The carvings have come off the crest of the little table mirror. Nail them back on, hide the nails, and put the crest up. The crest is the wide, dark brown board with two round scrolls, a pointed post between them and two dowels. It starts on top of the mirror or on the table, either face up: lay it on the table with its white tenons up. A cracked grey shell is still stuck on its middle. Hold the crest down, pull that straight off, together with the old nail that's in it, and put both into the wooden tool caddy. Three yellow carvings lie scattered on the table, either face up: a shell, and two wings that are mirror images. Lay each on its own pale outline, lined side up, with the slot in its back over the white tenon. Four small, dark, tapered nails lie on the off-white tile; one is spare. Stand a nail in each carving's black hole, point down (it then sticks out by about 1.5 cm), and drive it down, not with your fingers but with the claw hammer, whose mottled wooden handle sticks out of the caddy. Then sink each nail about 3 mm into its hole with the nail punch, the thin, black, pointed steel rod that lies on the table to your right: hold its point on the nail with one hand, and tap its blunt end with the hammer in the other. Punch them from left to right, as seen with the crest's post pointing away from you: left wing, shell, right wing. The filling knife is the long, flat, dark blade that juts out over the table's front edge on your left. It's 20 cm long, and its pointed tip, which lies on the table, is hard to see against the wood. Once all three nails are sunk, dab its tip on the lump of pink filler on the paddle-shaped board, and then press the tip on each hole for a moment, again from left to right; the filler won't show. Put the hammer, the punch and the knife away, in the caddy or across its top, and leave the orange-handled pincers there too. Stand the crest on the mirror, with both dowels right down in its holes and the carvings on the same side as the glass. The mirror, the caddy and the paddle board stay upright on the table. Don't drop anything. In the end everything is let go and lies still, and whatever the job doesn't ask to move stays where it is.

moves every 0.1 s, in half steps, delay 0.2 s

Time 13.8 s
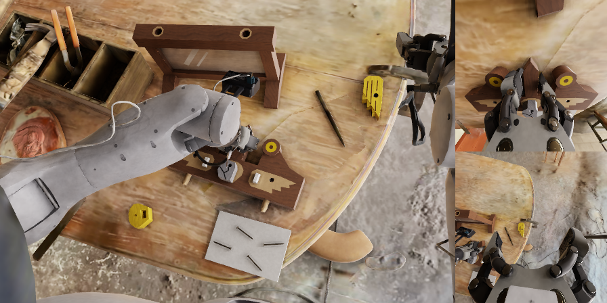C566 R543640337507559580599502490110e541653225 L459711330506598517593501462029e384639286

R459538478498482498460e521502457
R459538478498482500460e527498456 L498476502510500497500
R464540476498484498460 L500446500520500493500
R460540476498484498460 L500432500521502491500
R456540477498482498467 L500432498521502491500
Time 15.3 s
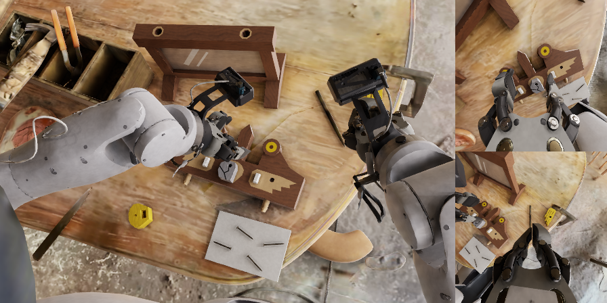C566 R511667322471562573593500536000e544656203 L458692324534591522559497419060e362632285

R458540477498482498500 L491498487502538498500
R461540478498482498500 L491498489502536498500
R461540478498482500500 L491502489502536496500
R458540477498484500500 L491502489502536496500
R458540477498484498500 L489506489502536498500
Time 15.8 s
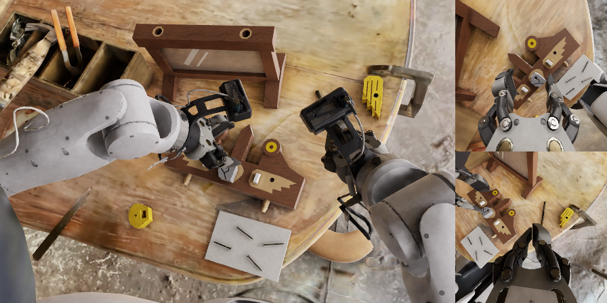C566 R501676317460562568586500550000e544656200 L457691320544590509526497404060e357628285

R458540477498482498500 L489506489502536496500
R459540478498482500500 L489508489504536496500
R461540478498482500500 L489510491504536498500
R459540478498482498500 L491512489502536498500
R459540478498484498500 L491514491502536496500e506506500
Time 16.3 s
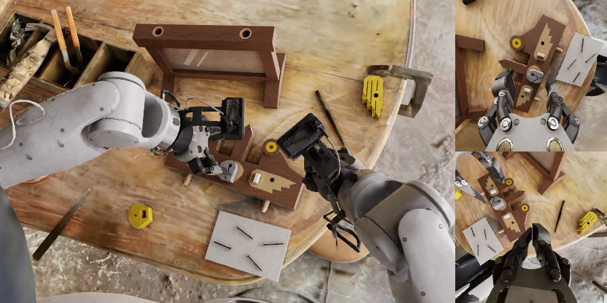C566 R490685311451563560577500563000e543657198 L455692316548588495491499400060e355626286

R459534480498484500500 L493514488502534496500e508506502
R465528482498486500500 L495512490500528496500
R473522488498490500500 L496508492502522498500
R486512495 L498506496502512500500
R488510495500496500500 L502502498
